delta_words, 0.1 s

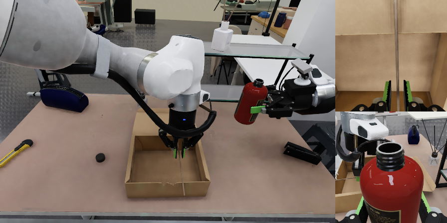R 279 334 476, -97 24 8, 9 0 100, 70. L 57 463 370, 1 98 -18, 100 0 4, 21. Camera 554, 3 62 78, 100 -4 0

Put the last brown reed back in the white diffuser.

R right 0 tipaway 0 close 40 L right 1 down 3 away 1 tipaway 0 close 21
